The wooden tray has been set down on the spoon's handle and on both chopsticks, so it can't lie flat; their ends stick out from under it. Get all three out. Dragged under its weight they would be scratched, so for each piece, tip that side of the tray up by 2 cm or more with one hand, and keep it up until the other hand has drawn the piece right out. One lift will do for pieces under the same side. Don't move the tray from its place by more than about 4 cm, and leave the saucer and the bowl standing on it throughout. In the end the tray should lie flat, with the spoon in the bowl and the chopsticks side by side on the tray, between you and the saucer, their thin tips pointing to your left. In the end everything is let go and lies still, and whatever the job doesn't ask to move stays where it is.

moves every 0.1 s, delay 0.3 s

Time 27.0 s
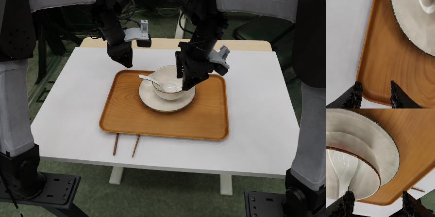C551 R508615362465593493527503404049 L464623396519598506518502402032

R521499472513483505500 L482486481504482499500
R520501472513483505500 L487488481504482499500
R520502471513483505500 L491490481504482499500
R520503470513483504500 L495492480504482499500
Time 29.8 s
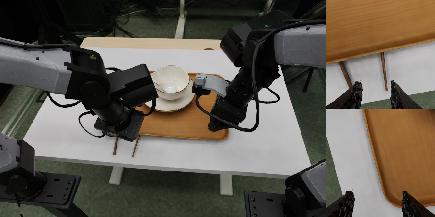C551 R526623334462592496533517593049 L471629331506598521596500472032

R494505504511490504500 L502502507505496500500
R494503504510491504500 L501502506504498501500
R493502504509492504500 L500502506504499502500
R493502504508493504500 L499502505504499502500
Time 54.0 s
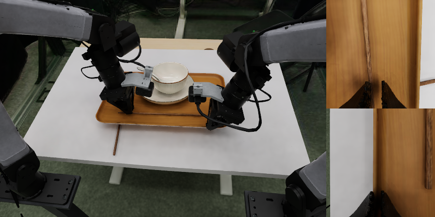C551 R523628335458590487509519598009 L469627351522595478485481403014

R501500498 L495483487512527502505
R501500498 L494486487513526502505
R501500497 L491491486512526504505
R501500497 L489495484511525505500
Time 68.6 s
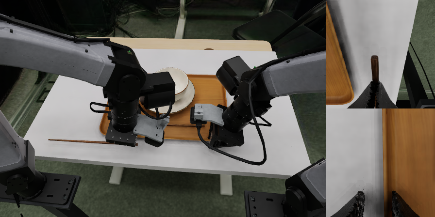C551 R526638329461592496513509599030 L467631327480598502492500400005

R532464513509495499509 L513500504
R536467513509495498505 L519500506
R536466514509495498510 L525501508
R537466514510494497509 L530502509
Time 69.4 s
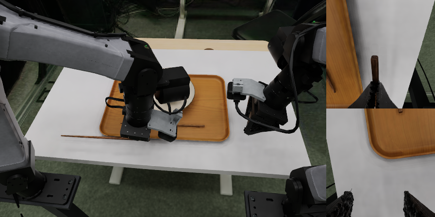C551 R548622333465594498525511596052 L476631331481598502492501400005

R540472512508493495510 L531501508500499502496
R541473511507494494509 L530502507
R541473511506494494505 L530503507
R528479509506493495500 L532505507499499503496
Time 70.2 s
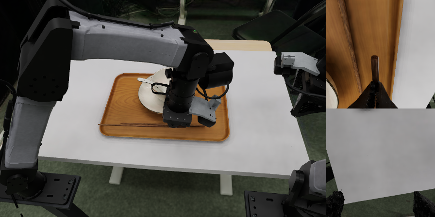C551 R571609337472596502532507595070 L500630340483598503492502400005

R505491509508494497500 L512512499498499503497
R504492509507495498500 L511512498499499503497
R503494507506496498500 L508511497499499503497
R502496505504498499500 L506511496
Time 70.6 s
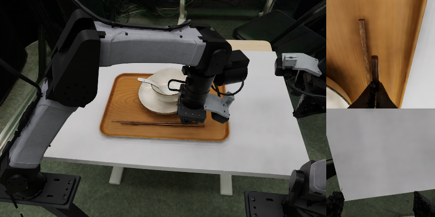C551 R572608336472596501528507596070 L508632343482598503493502400005

R502497504503499499500 L504512495
R501498503 L503514494
R501498503 L504515495
R501499503 L505515495
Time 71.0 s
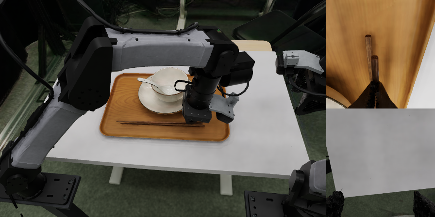C551 R572607337473596503524504597070 L511634344481598503493501400005

R501499503 L505512495
R501500503 L506510495
R501500502 L506508496
L506508496
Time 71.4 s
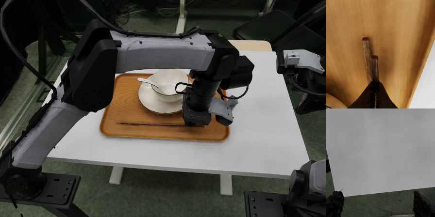C551 R572607338473596504524502597070 L510636344479598502493501400005

L506508496
L506508496
L506507496
L506505496
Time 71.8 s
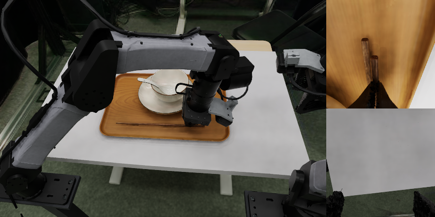C551 R573606338473596505524501597070 L510636344479598502493500400005

L506502498
L506500500
L504500501
L502500501
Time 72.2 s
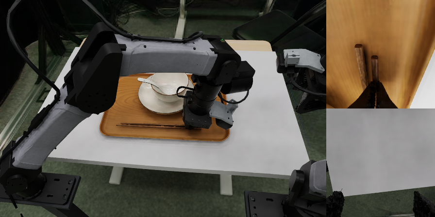C551 R573606338473596505524501597070 L510638343478597502493500400005

hold
hold
hold
hold
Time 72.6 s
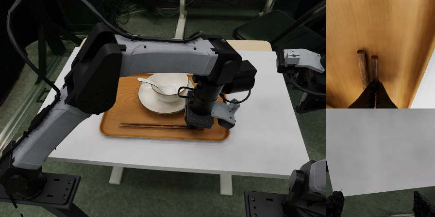C551 R573606338473596505524501597070 L512638343480598502493501400005

L499501497
L499501495
L498502495
L498503494
L497503495
L496503495
L495502496499500501514
L495502496499500501507
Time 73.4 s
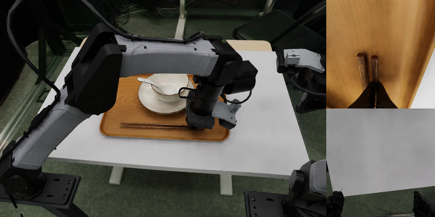C551 R573606338473596505524501597070 L513638343481598503494502400005

L495502496
L496500496
L497498496
L498498497
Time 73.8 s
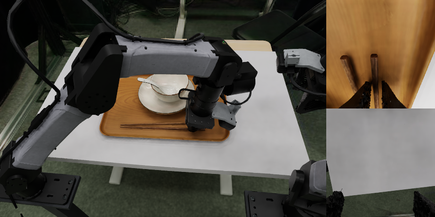C551 R573606338473596505524501597070 L512639343480598503494501400013

L498498497
L498491497
L498484497
L485469497499500494500
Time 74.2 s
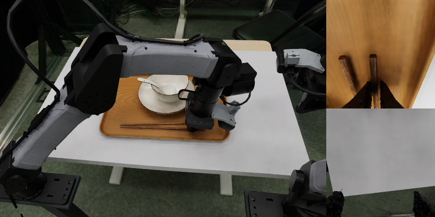C551 R573606338473596505524501597070 L512640343480598503494501400011

L472453497498499488500
L463449501499498486510
L472451510502497482510
L474465518503495485505
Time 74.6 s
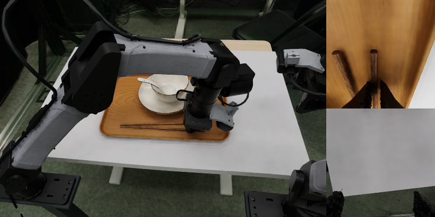C551 R573606338473596505524501597070 L508638341479598501494500400011

L482483516502497490500
L481487514502498492508
L477485514502498491509
L467479514502497490505
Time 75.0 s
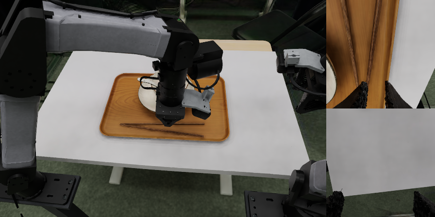C551 R573606338473596505524501597070 L495625340490599500499499400021

L478478515503497490500
L479479515504498490509
L476483514503498491509
L465483514502497492500
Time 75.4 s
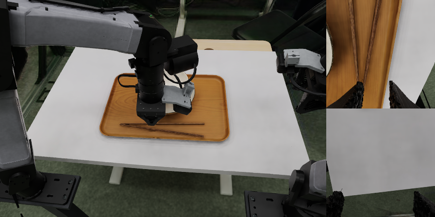C551 R573606338473596505524501597070 L484623341493600498503499400029

L475483514503498492500
L477481513504499492508
L474483512503499492508
L465482513503498492500
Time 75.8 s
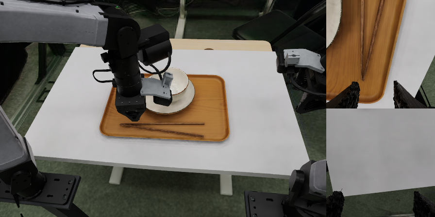C551 R573606338473596505524501597070 L473620343498600499508499400037

L473484513503498493500
L473483511503500493509
L469485509502500494509
L460484509501498494505
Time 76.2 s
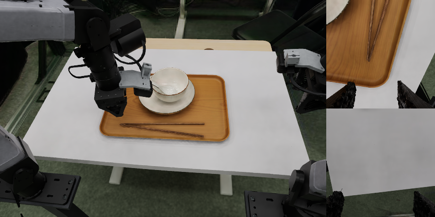C551 R573606338473596505524501597070 L463616345504600501513500401045

L469484506501500495500
L469484503501501496509
L465486501500501496509
L458485502499499496505
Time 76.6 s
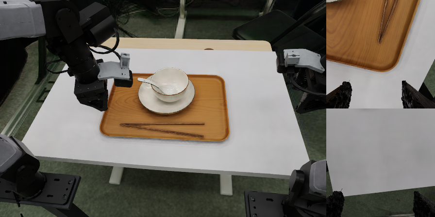C551 R573606338473596505524501597070 L453613349510599503519502402053

L467486501500500496500
L473488498499503496509
L477489497499503497508
L477489498499502497500
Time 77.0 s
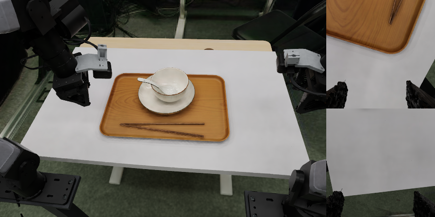C551 R573606338473596505524501597070 L442609351514599505524502403062

L481489498500502497500
L485489498500503497500
L487489498501502497500
L489489498501502498500
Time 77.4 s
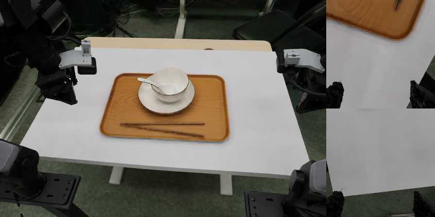C551 R573606338473596505524501597070 L435608352516599504525500403070

L490488499501502498500
L490489499
L489488500502501498500
L492488501502501498500
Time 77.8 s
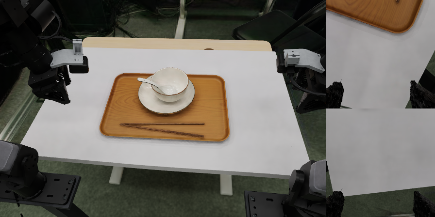C551 R573606338473596505524501597070 L431607352518598504525499403070

L495488501502501498500
L498488500502501498500
L498488500
L498489501
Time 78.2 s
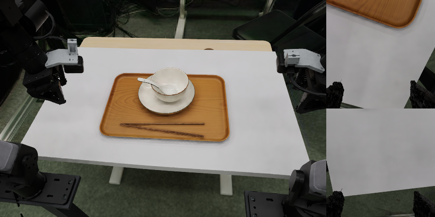C551 R573606338473596505524501597070 L429607352518598503525499403070

L498489501
L499489502
L500491502
L500495501
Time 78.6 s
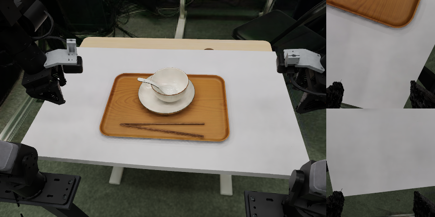C551 R573606338473596505524501597070 L428607351519598503525498403070

hold
hold
hold
hold
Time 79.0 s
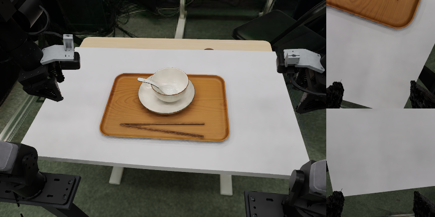C551 R573606338473596505524501597070 L428604352520598505524500403070

R486504501
R473508501500499500500
R461513502500498500494
R456515503500498500494
R457516506501500500500
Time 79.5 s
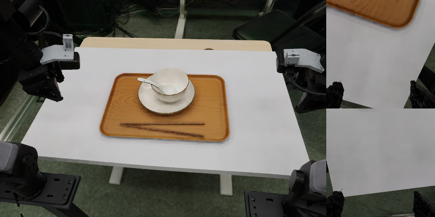C551 R571607338474596505524501597070 L428604352520598505524500403070

R470512507
R471512508502502500500
R467512509
R459515508502500499500
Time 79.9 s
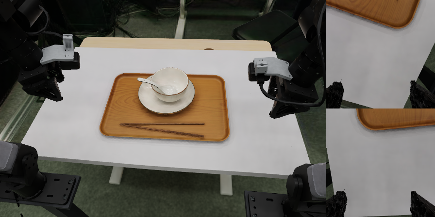C551 R557611337473596502518503598064 L428604352520598505524500403070

R469513507
R471514509502502499492
R468517509501502499492
R460520509500500498500
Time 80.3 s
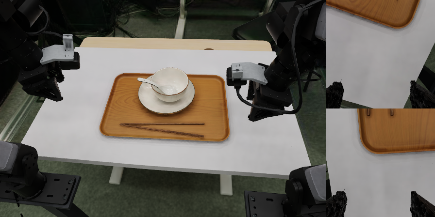C551 R546613338473596502516502599064 L428604352520598505524500403070

R469518508
R470518510501501498500
R467518510
R459521510502500498500
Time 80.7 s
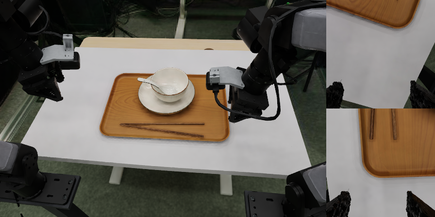C551 R535617338473596501514502599057 L428604352520598505524500403070

R467517509
R469519512503501500493
R470519514504501500493
R468522514503500500500
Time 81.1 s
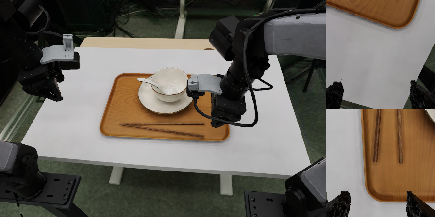C551 R525621338475597499512504599057 L428604352520598505524500403070

R473518511503499500500
R477515513504499500500
R480512513505499501500
R481513512504499501500
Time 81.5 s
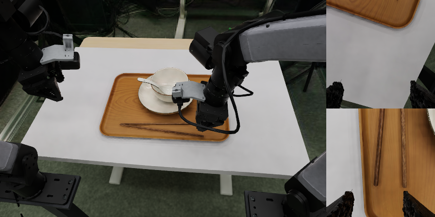C551 R517627338476597498512505599050 L428604352520598505524500403070

R482512512504499501500
R484511511504499500500
R485510510504499500500
R485509509504499500500
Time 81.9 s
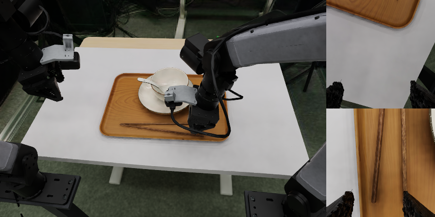C551 R514631339475597498511505599050 L428604352520598505524500403070

R486509509504499500500
R486509509503499500500
R489507509503499500500
R490505509503499500500
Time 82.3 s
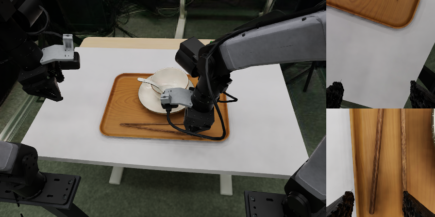C551 R511633340476597498511504599050 L428604352520598505524500403070

R491503509504499501500
R491503508504499501500
R491503508503499500500
R492503507503499500500
